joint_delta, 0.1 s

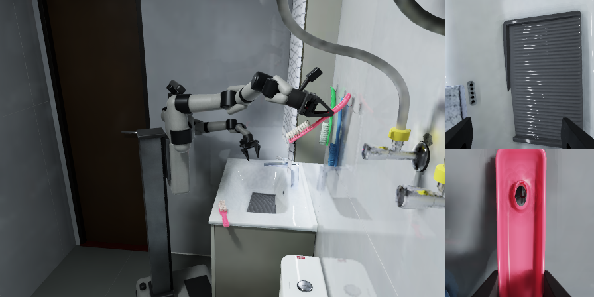R joints -93 26 89 -61 -105 27 -78, 364 -730 607, 83 -44 -34, -45 -89 5, 25. L joints -19 46 -27 -129 -20 4 -77, 465 22 161, 5 -55 -83, -76 52 -38, 54. Torso joints 686. Base. Camera -279 -1557 851, 31 88 -34, 94 -34 0

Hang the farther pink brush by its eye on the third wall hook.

R502506501513510498507475 L500500500500500500500501 B500500500
